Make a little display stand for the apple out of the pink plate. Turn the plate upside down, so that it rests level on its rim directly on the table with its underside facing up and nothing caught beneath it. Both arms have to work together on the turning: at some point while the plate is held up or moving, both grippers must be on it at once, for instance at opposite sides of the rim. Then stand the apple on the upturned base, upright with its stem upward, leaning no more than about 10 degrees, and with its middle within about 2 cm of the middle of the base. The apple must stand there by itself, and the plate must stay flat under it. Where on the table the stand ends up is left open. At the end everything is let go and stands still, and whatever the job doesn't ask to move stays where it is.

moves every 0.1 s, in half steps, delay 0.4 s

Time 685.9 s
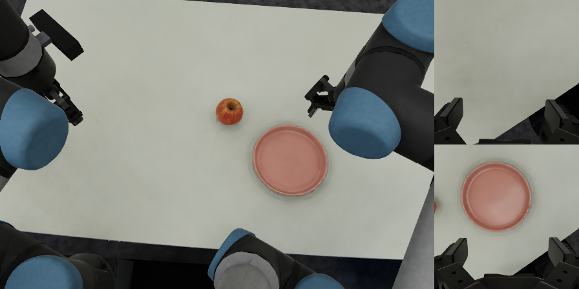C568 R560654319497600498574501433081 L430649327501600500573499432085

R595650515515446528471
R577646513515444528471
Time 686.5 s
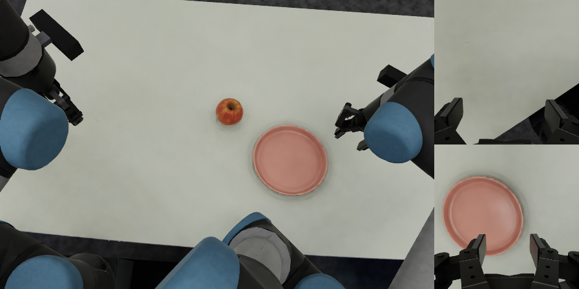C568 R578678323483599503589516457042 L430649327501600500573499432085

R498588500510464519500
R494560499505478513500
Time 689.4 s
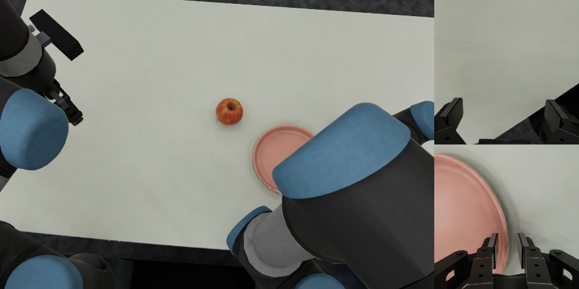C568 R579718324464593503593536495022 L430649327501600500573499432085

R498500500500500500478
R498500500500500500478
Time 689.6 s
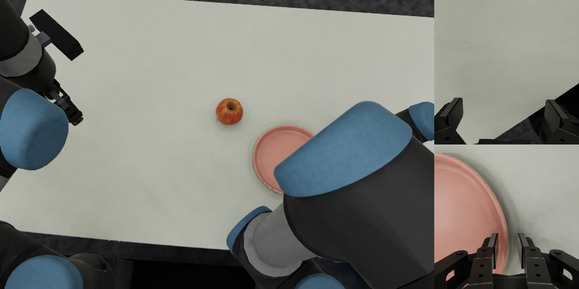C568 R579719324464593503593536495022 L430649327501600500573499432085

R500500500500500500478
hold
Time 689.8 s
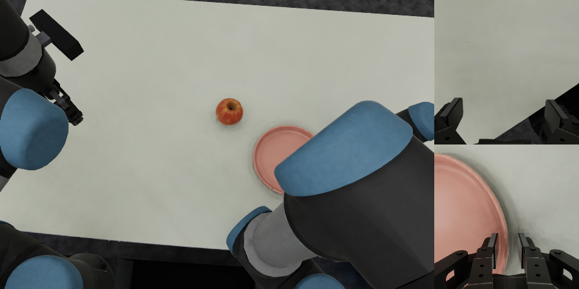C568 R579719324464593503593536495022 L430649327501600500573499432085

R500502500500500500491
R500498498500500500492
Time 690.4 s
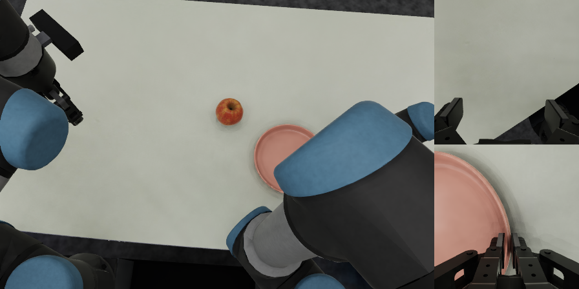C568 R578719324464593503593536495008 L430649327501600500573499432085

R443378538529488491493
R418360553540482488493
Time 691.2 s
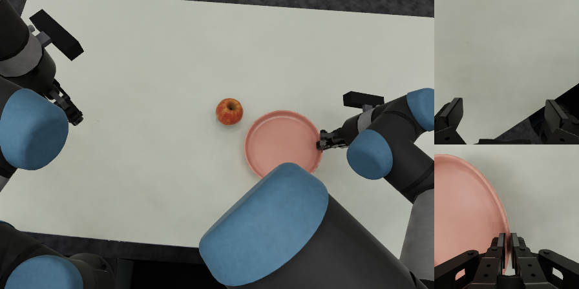C568 R569701330468594514595532506006 L430650327501600500573499432085

R330410598544480489494 L496500514502502496500
R328416599544482489494 L493500529507504495500
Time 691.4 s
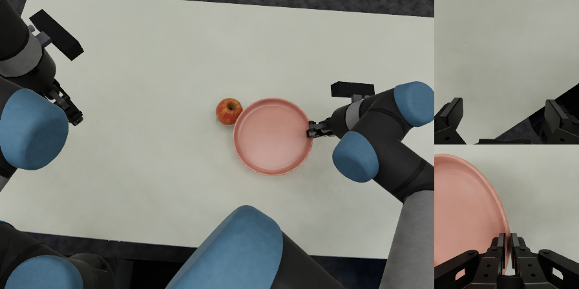C568 R561694336470593522595528513006 L430650327501600500573499432085

R326420601544482489494 L484498569516508486488
R323426603544482489494 L474498606525512479488
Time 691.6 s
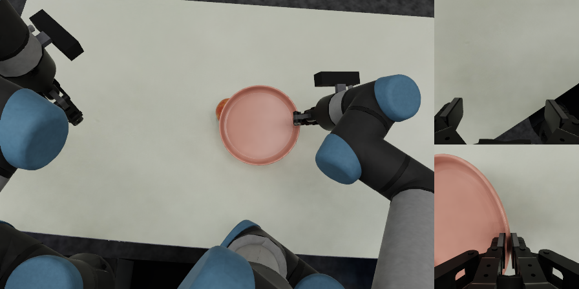C568 R551687341471591530595524519006 L430650327501600500573499432085

R323432605544482489494 L467498647536516468475
R321436607546482489494 L464498677545520459475
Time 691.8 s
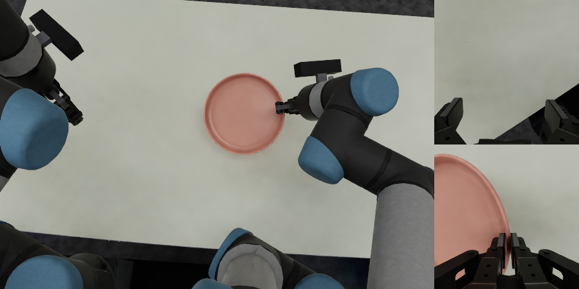C568 R541682347472589537595519525006 L430650327502600500573499431085

R321442607548480487494 L466502695554524450469
R319446608550480487494 L471506706561528444472
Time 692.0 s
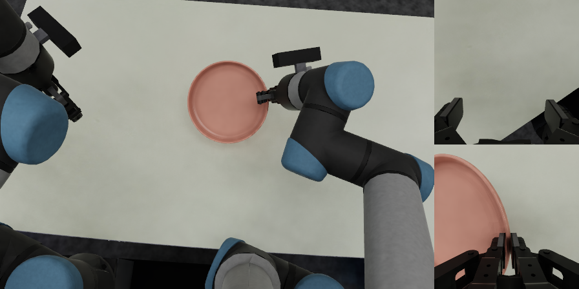C568 R531678353473586543594515530006 L429650330504600502572499430085

R319454608554478486494 L482514697567530441469
R319460606558476486494 L491522684569532439472
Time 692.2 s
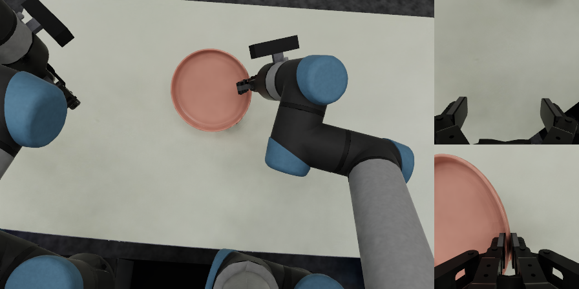C568 R520674359473582550593509535006 L428650338510599508569499428075

R338472596562474485494 L507530654569532441483
R356484584564474483494 L520536629567532443487
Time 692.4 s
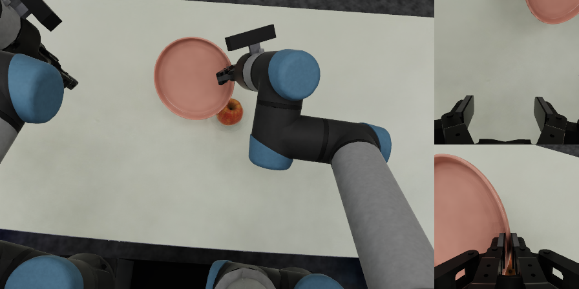C568 R510671366473578556592503539006 L426650350521596517566499425062

R397494561556478486494 L526536593553524456500
R431500541548480487494 L527534565540518466500
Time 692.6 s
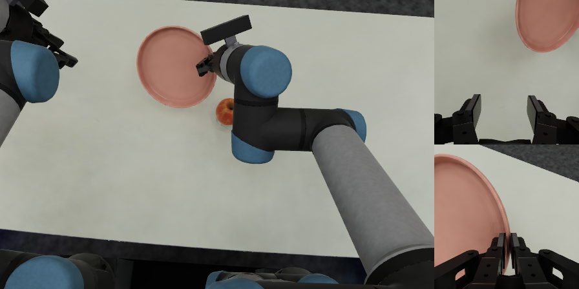C568 R499668372472572563590496544006 L425651362534590528561501421047

R461502524533488492494 L520524538525512479500
R480500514521492494494 L514516522513506487500
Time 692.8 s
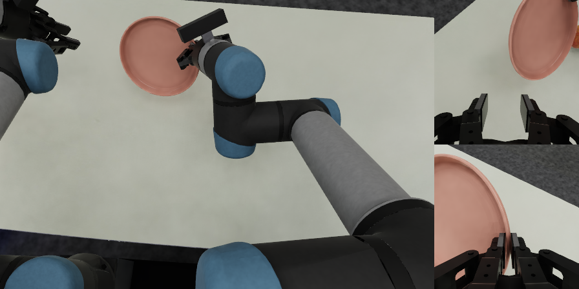C568 R489666379471565570587488547006 L426653373547580538556505418034

R491498507512496497494 L507508511507504493500
R498498504506498499494 L502504504
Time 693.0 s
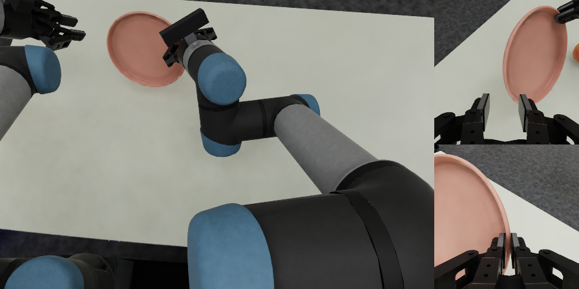C568 R481666383469557576584479550006 L427655379557569544552510415032

L500502502
hold
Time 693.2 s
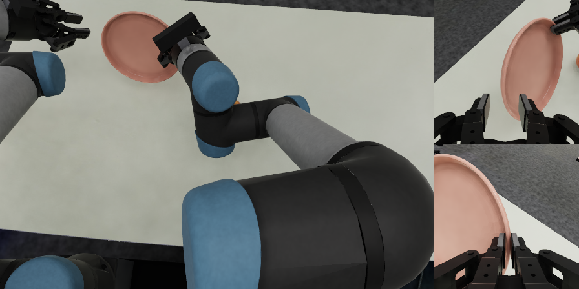C568 R478666384468551579582474551006 L429656382562563546551513415032

hold
hold
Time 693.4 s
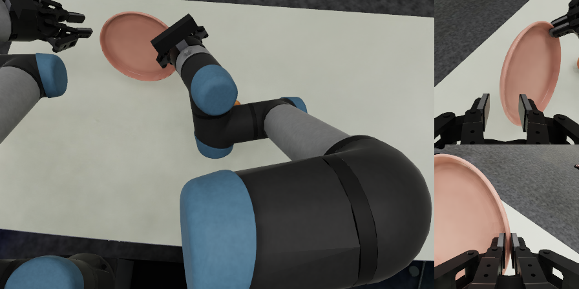C568 R478666385467549581581472551006 L429657383564561547550513414032

L505504507502500500500
L511510513504502500500
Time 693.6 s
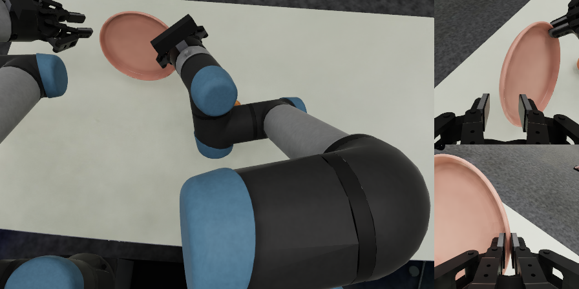C568 R477666385467548581581471551006 L429657383564561547550513414032

L525520525506504499500
L538532535508504499500
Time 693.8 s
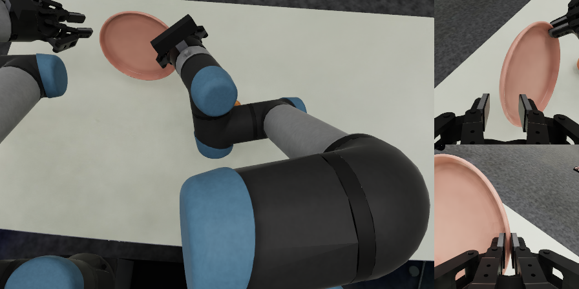C568 R477666385467548581581471551006 L429657383564561547550513414032

L544536535506504499500
L546536535
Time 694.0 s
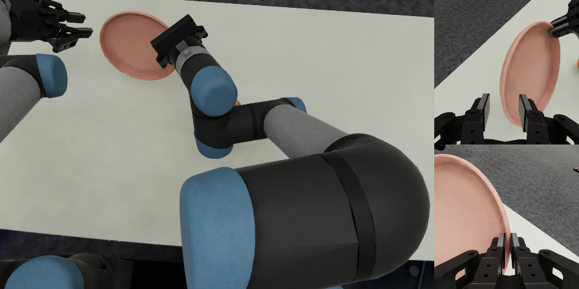C568 R477666385467548581581471551006 L429657383564561547550513414032

L541532529
L537528526
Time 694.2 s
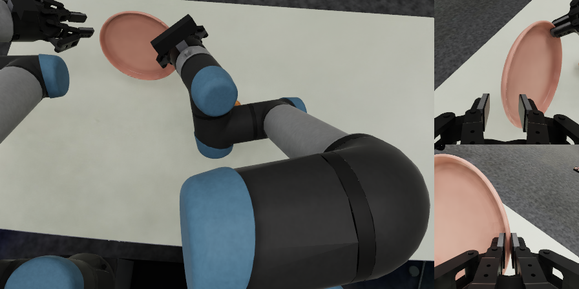C568 R478666385467548581581471551006 L430659384565560547549514414032

L532522522
L528518519
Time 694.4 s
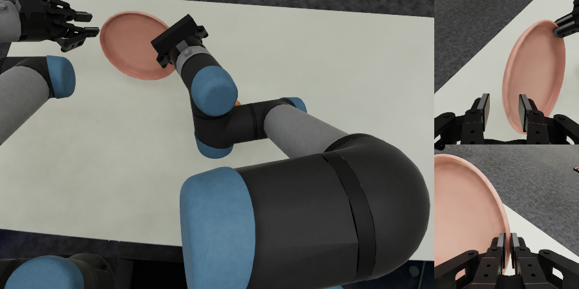C568 R478666385467548581581471551006 L433661387565559548549516414032

L521512514500500500494
L515506510500500500494
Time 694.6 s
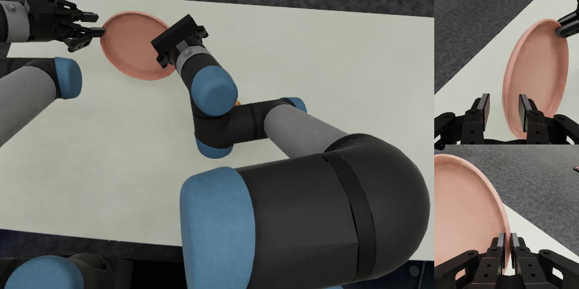C568 R478666385467548581581471551006 L435663388566558548548516414032

L509502507500500500468
L506498505502500502468
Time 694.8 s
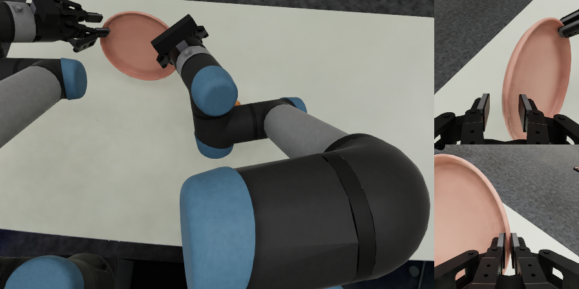C568 R478666385467548581581471551006 L437665390566558548548516414032

L504496502502500502472
L504496502502500502474
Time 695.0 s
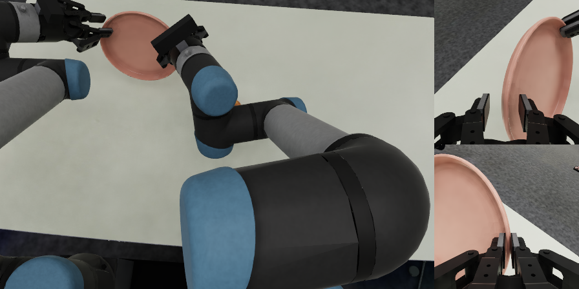C568 R478666385467549581581471551006 L438666390566558548548516414032

L502496502500500500486
L502496500500500500491
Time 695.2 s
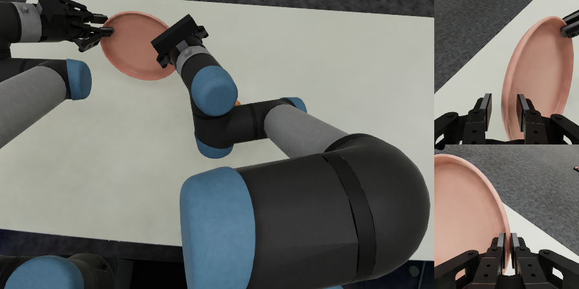C568 R478666385467549581581471551006 L438666391566558548548516414027

L500496500500500500491
L500496498500500500491
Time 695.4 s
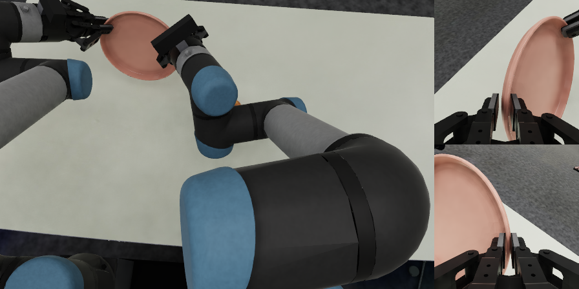C568 R478666385467549581581471551006 L438666391566559548548516414012

hold
R498500498504500498494 L500496496506500499491
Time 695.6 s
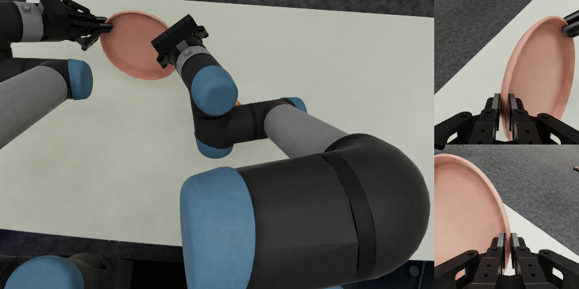C568 R478666385467548581581471551006 L439666391565559548548516414009

R498500496510500499494 L501496494510500499491
R499500492520500498494 L499494490520500498491
R497500488528500497494 L500494486528500497491
R498500486535500496494 L500496482534500498491
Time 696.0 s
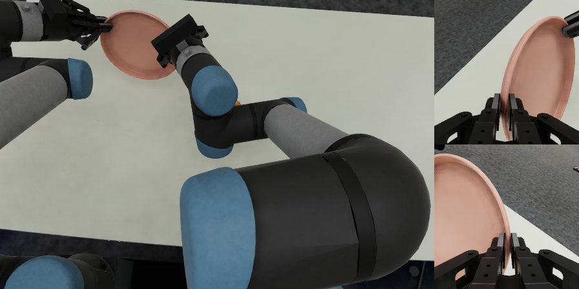C568 R478666385467548581581471550006 L439666391565559548548517414009

R498502484539500496494 L498496480539502496491
R498504484537500496494 L498498480539502496491
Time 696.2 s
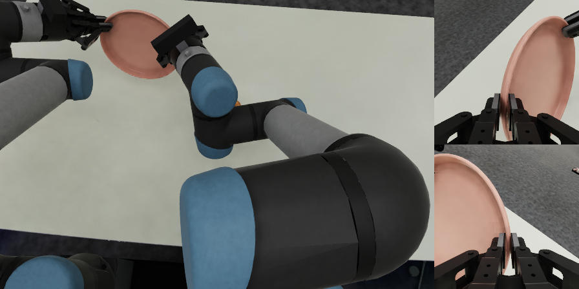C568 R478665385467547582581470550006 L439665391565558549548518414009

R498504484534500498494 L498500480536502498491
R498506486527498497494 L498502482528500497491
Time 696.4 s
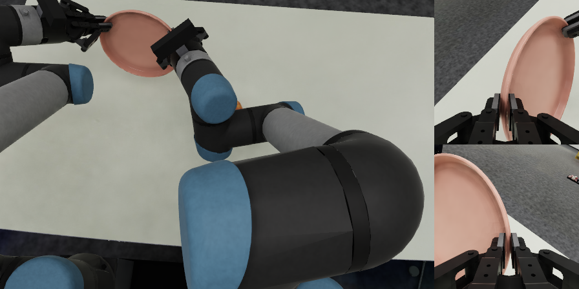C568 R478665384467542585581467548006 L439664390565555552548523416009

R497506488520498498494 L500504484522500498491
R497508492512498499540 L499504488512500499491
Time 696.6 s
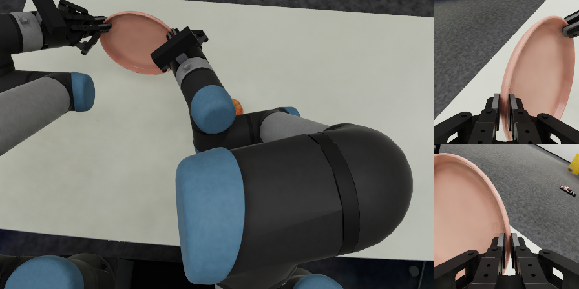C568 R478665383468535588581462545006 L439664390566550557549529418009

R497508494506500499540 L499506492506500499491
R498508496502500498540 L498506496
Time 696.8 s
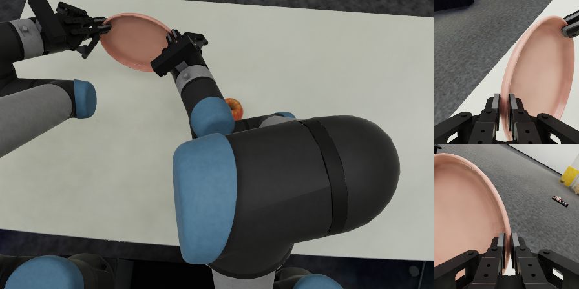C568 R478664383468528590581458542006 L439663389566545560548536420009

R498508496500500500540 L498508496
R504504484500500500540 L498508498
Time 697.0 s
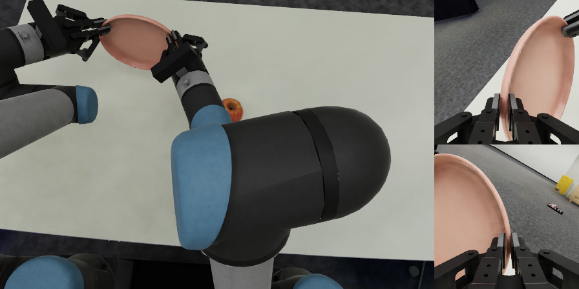C568 R478664382468524592581456540006 L439663388566541562549540422009

R509500475500500500529 L498508498
R524494450492500497521 L498506498
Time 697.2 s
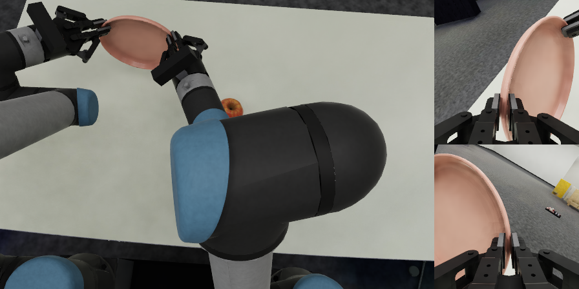C568 R478664381468522592581455539012 L439663387566540563549541423009

R538486428485500494521 L498504500
R555486422465500488517 L506502497506504503493
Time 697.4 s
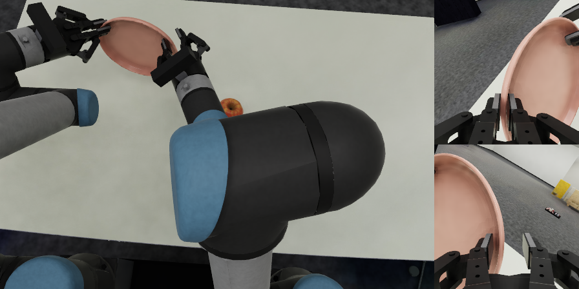C568 R478664381468522592580455539039 L439663387566540563549541423008

R569490423448500482511 L517500494509506507493
R584498431434500476511 L540500486523516515493
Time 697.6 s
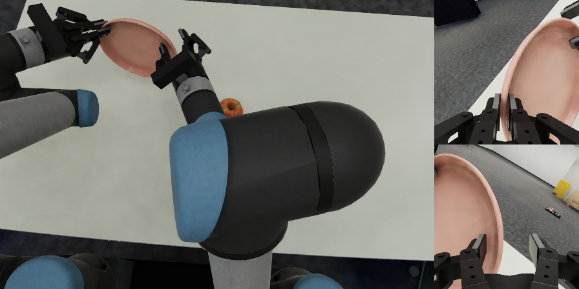C568 R478665380468522592580455539051 L439663387567540563549541423008

R596506438426500474510 L561502479534524520493
R605516447421500473511 L575502474543532527493
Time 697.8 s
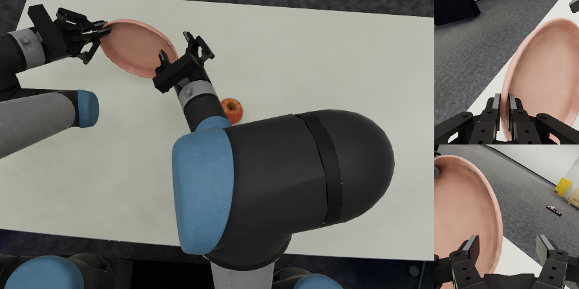C568 R480664376468525591580455540064 L439664387567540563549541423008

R612524452419500473510 L584504471551538530493
R611534458419500473509 L586506471555540532493
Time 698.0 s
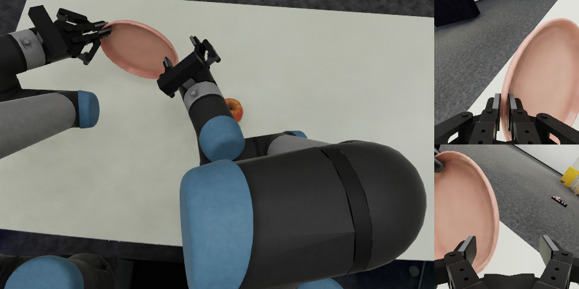C568 R483663371469534589578456544069 L439664386567539563547543423008

R611542462419500473508 L584508471557542533493
R602554467419500473500 L578510473556542535493
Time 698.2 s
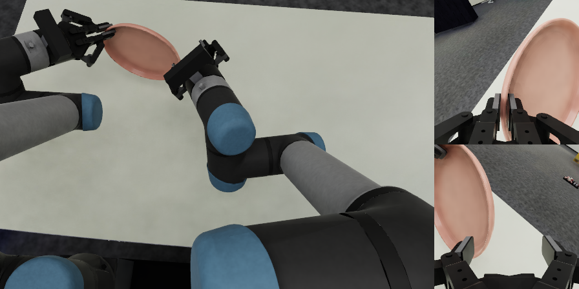C568 R489664368471549582576459551074 L442664385568538562542549424008

R594566470419500473500 L573510474558544535493
R578580473419502471500 L565512477558544535493
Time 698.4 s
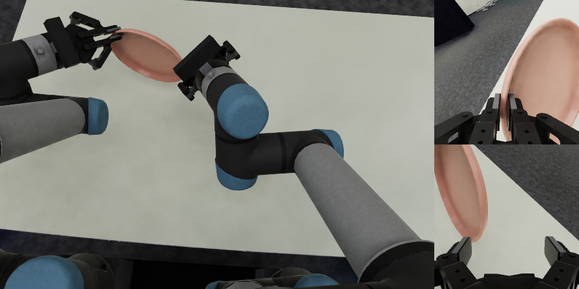C568 R495666366475564573573464557079 L447664384571536561533559426008

R563594475417502470500 L559514478558544535493
R545606477419500471500 L550516482558544535493
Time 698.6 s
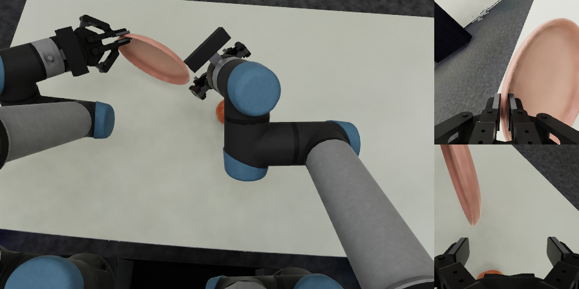C568 R502668363479577560572470563083 L452665382573534559523569431008

R531616479423500473500 L544518485558544535493
R518602484440500479500 L537518490557542533493
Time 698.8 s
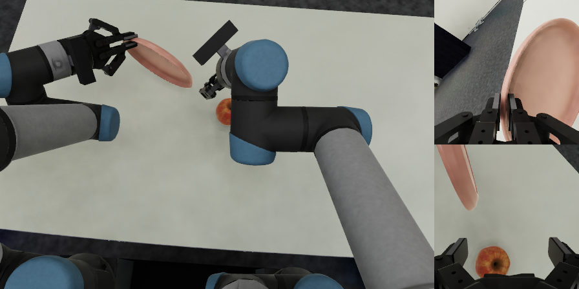C568 R507672362484587546570477568085 L456666380576533556512578439008

R509588489457500485500 L531520491557542533493
R505560494475500491500 L523520495545534525493
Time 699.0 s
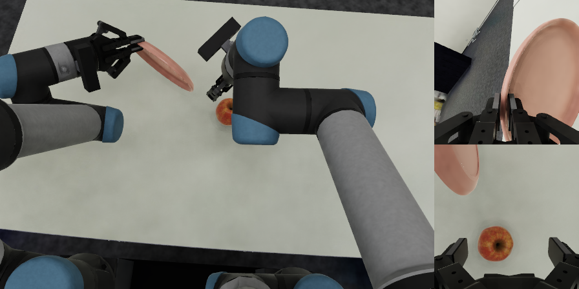C568 R511678360489595531569485571085 L460667379579532553500585448008

R502538496487500494500 L516518498536528520493
R502520498492500497500 L512512499525518513493
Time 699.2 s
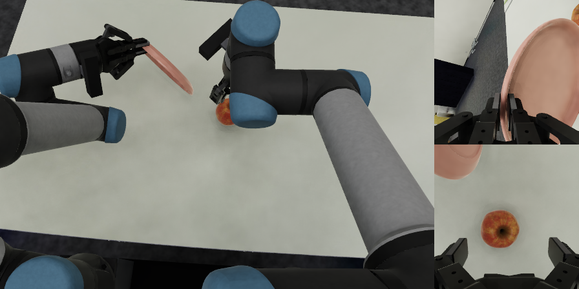C568 R514685359495599515568493573085 L462668378581532549490591459008

R500508500 L508506501515510508493
L504502502508506505493
